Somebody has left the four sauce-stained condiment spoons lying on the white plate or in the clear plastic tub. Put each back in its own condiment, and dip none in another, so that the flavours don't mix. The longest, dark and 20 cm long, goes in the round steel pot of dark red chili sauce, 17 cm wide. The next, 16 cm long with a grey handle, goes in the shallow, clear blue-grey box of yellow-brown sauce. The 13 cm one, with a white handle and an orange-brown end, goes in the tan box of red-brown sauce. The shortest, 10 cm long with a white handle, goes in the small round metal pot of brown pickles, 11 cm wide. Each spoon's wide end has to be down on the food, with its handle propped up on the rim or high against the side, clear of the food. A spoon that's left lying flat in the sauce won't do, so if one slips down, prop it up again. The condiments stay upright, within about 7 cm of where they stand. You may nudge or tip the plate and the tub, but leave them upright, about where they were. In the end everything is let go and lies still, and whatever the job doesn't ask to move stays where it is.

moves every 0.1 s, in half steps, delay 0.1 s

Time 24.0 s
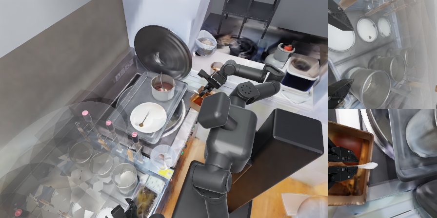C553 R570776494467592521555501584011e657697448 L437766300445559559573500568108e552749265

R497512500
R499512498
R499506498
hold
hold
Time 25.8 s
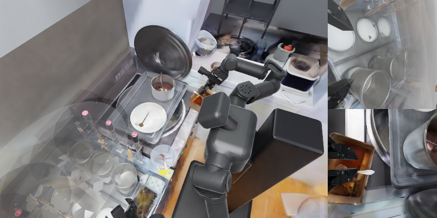C553 R569766490465592516545502589022e657694449 L437766300445559559573500568108e552749265

hold
hold
hold
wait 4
R494500499500498500500e498498504
R477498500501492502500e489496516
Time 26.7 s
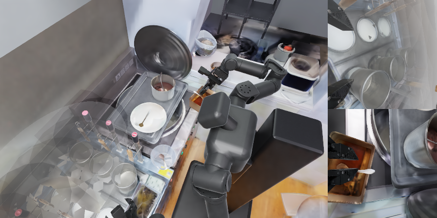C553 R569766491466593516545502589022e657692450 L437766300445559559573500568108e552749265

R453496500502484503500e478494531
R429494498505474504500e465490546
R406494491506466505500e452486559
R384494479505458506500e439484568
R370494463505450506500e422484573
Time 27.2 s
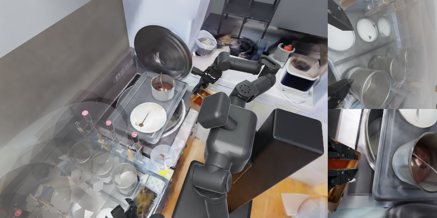C553 R552764490459591512526499597022e648690460 L437766300445559559573500568108e552749265

R360492443506444508500e409484576
R355494416506438508500e396484571
R354498389505432506500e380484567
R363500360502424503500e367486560
R380502340502420503500e360490547
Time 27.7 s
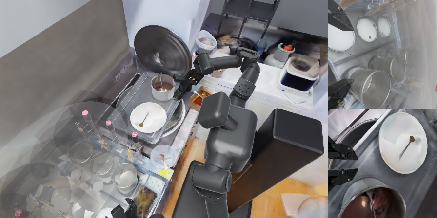C553 R516762471452587491472494596022e623686477 L437766300445559559573500568108e552749265

R399504323502418503500e358494534
R427510310500416500500e354494519
R453510305502416499500e355496506
R480512310503418498500e360500493
R504514319504420495500e367504480
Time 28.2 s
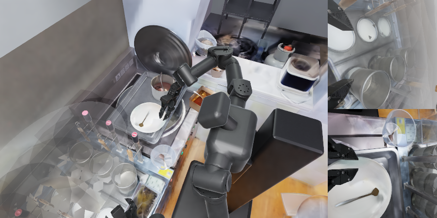C553 R495763425469587463415492552022e588684483 L437766300445559559573500568108e552749265

R525518334504424495500e378506471
R536516355505430496500e391506464
R544516379506438495500e407506462
R544514399506448495500e420508463
R540512423505458496500e438508467
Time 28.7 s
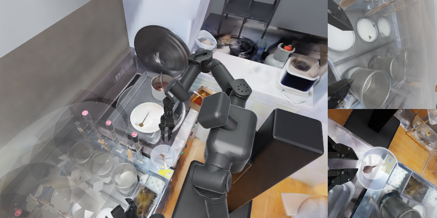C553 R503767388499590457401495491022e561685476 L437766300445559559573500568108e552749265

R530508447504468499500e459504476
R518504471503482500500e476502485
R509502488500494500500e491500494
R503502498
hold
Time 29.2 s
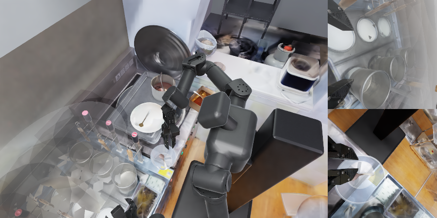C553 R508768379508591459404496472022e552686471 L437766300445559559573500568108e552749265

hold
hold
R492514486500498497500
R481526472
R480536463502496496500
R481538464
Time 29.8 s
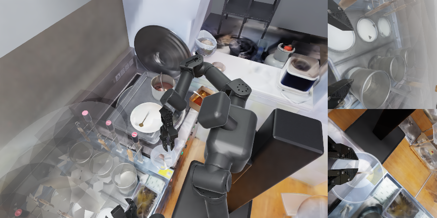C553 R506770376509591460404497471022e549687469 L437766300445559559573500568108e552749265

R482540466502498496500
R482542469502498496500
R486546475
R491550482500498497500
R498550491
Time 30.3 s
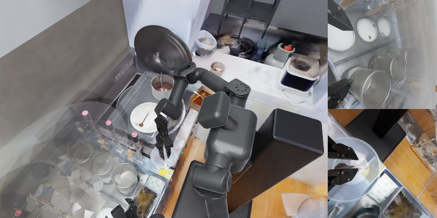C553 R501781368512591461405499469022e540694460 L437766300445559559573500568108e552749265

R500544497
R503536500
R502522499
R500518500
R499518498
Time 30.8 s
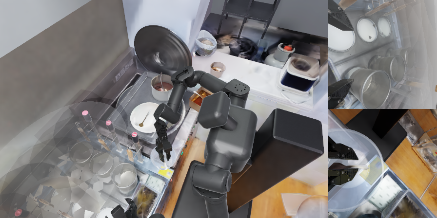C553 R501790367513591461405500469022e538698458 L437766300445559559573500568108e552749265

R500518500
R502516499
R500514500
R500514500
R500512500
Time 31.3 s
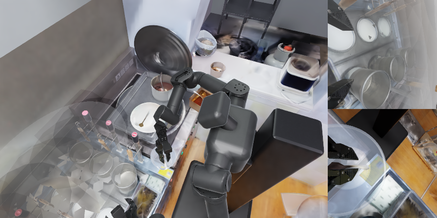C553 R501793367513591461405500469022e538700457 L437766300445559559573500568108e552749265

R500512500
R500508500500500500478
R500504500500500500478
R501504502500500500485
R500504503500500500490
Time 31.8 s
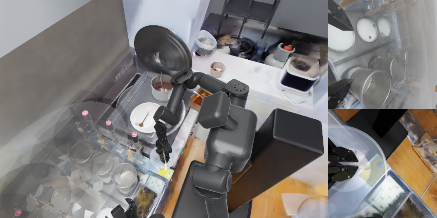C553 R501794367513591461405500468011e538701457 L437766300445559559573500568108e552749265

R500504503500500500490
R501504502502500499490
hold
R500502503
R501502504
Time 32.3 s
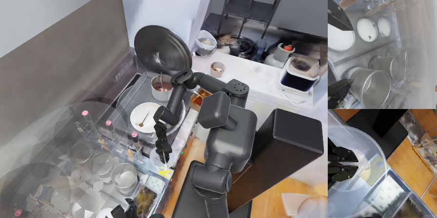C553 R501794366513591461405500468011e538701457 L437766300445559559573500568108e552749265

R501502504
R500502503
R500504503
R501504504
R501502504
R501502504
R501484502
R501466502
R498444501
R496428501
R500418517496504501490
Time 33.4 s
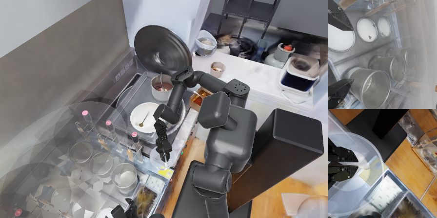C553 R501788367514591462405501469011e539697459 L437766300445559559573500568108e552749265

R506414535493510498490
R514420555491514494490
R520422560490516493490
R525426564490518493490
R527428562488518494490
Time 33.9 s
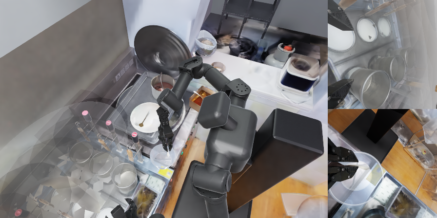C553 R506770378515588454402505479011e550690469 L437766300445559559573500568108e552749265

R516456538493510498490
R504482512
R503492498
R502494499
R499494498
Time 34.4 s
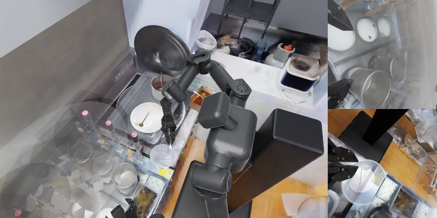C553 R509763384514586450401507485011e559687476 L437766300445559559573500568108e552749265

R499494498
hold
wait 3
R499500506497502500490e507502502
R494498519497506500490e519502508
R489496538498514497490e532502516
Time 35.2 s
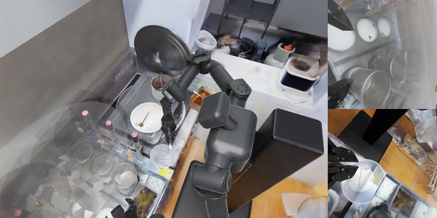C553 R508762385513585449401506485011e561687476 L437766300445559559573500568108e552749265

R482494559496522498490e548502521
R480492580495528496490e566502525
R482490599493534498490e582502526
R485488616493538498490e596500525
R491486634490544497490e608500521
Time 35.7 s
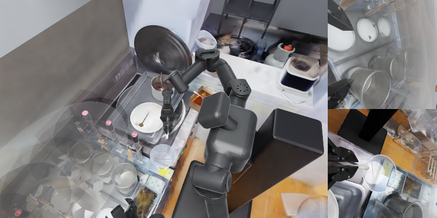C553 R505759403503583444401508506011e576687481 L437766300445559559573500568108e552749265

R500484647490548497490e620500513
R516484661490550497490e630498503
R532480669490552500490e637496492
R549478676491556502490e643494478
R569476676492558503490e645494464
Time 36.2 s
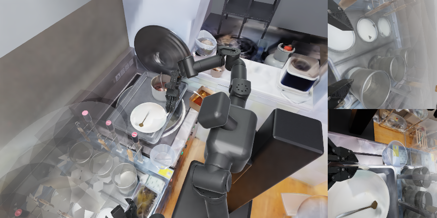C553 R509754441479577440412512545011e607686482 L437766300445559559573500568108e552749265

R590474673491558504490e643492448
R609470668492558506490e638490434
R626468661495558506490e628488421
R642466646496558505490e619488408
R656464631498558507490e607486400
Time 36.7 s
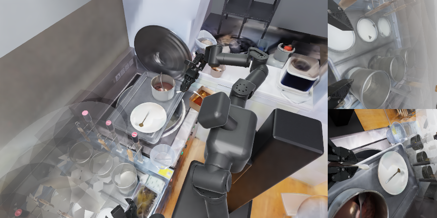C553 R530747478451572450439513578011e638684470 L437766300445559559573500568108e552749265

R661462612500554507490e595486394
R665462594502550506490e580486393
R662462573503548508490e567486392
R658462557505546506490e554486395
R649464538504540505490e541488402
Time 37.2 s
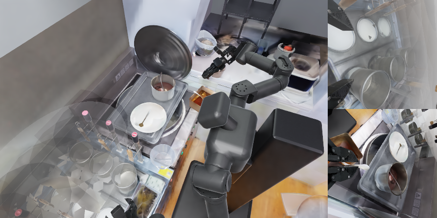C553 R573737505429567481483510598011e661681442 L437766300445559559573500568108e552749265

R634466525505534504490e530490413
R615472516505530504490e521490424
R592476509504524502490e513492438
R568482504503518500490e509494456
R541490502501510502490e505496474
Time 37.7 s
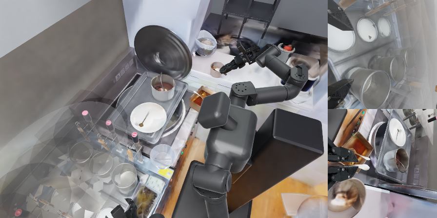C553 R602729510424565502508506600011e668679423 L437766300445559559573500568108e552749265

R518496501e502498489
R507500502
hold
hold
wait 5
R490500520
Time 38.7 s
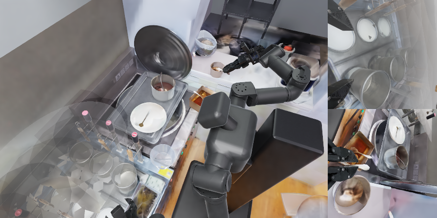C553 R605728510424565505511506599011e668678421 L437766300445559559573500568108e552749265

R481498542
R474496552
R474496552
R476500551501498502490
R474500552
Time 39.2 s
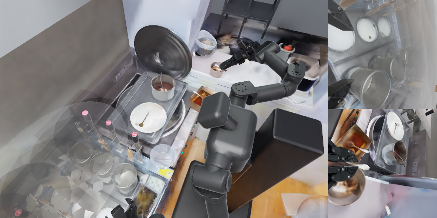C553 R601728520424564504511506599011e666679430 L437766300445559559573500568108e552749265

R474506552
R474510549
R486508531
R492520516
R496532511
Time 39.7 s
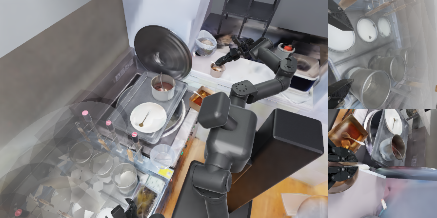C553 R596729530423564504510506599011e662680441 L437766300445559559573500568108e552749265

R494534509
R496526505
R498522501
R498518501
R498514501
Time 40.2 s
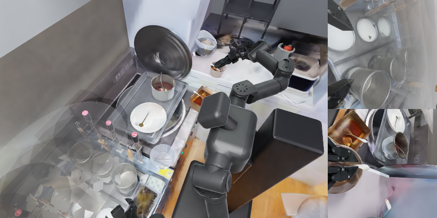C553 R596736531423564504510506599011e661683443 L437766300445559559573500568108e552749265

R498512501
R498512501
R498512501
R497512502
R497506502
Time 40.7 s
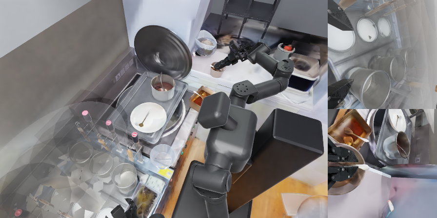C553 R596739531423564504510506599011e661684443 L437766300445559559573500568108e552749265

R498504501
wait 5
R500502500501500502514
R500502500501500502513
R502502499500500500510
hold
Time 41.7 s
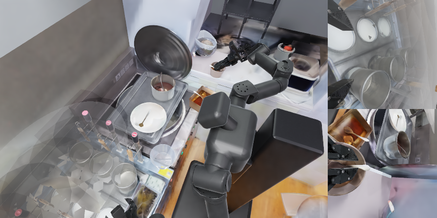C553 R596740531423564504510505599020e661685443 L437766300445559559573500568108e552749265

R498496501
hold
hold
R507484500
R517470500
R530450500
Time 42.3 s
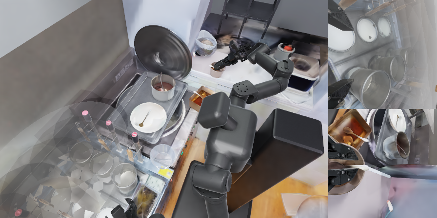C553 R595739532423564504509505599021e661685443 L437766300445559559573500568108e552749265

R537436500
R544420502
R550412500
R532444503
R512480503
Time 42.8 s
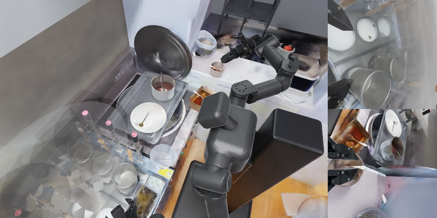C553 R605721531423563504509505599021e662679440 L437766300445559559573500568108e552749265

hold
hold
hold
L500484500500500500460
L500466500500500500460
L486444521504502505460
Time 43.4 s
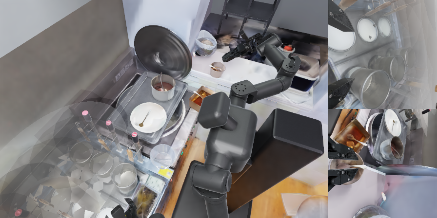C553 R606720531423564505510505599021e662678440 L438764300445559559573500568097e551749265

L473436540507502510471
L462430563510504513487
L459428576512506513495
L460424583514508515500
L461424582514508515500
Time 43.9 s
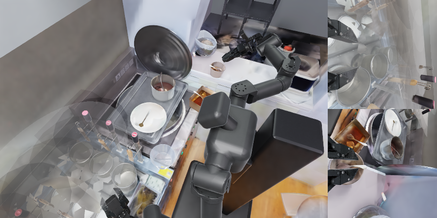C553 R606720531423564505510505599021e662678440 L431750310442551564574500567061e541750267

L467420580511508514500
L470418577511508514500
L473414578509508516500
L476414578509508516500
L485410576509510516500
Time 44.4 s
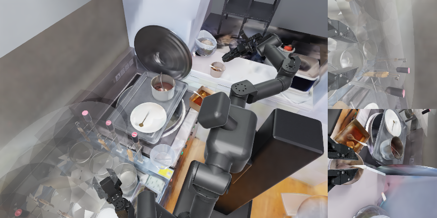C553 R606720531423564505510505599021e662678440 L422729331441536572578504562061e523751275

L490410573506510515500
L491408572506508515500
L492406573508510517500
L500404570505510516500
L505406566505508516500
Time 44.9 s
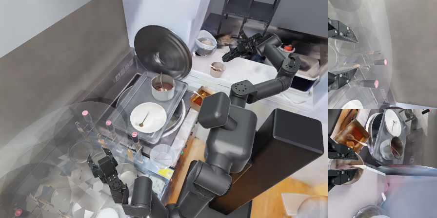C553 R606720531423564505510505599021e662678440 L420710347443525578582510557061e509748283

L511402564503508518500
L515402564502508519500
L516400565502508519500
L515402564502508519500
L512440539501506512500
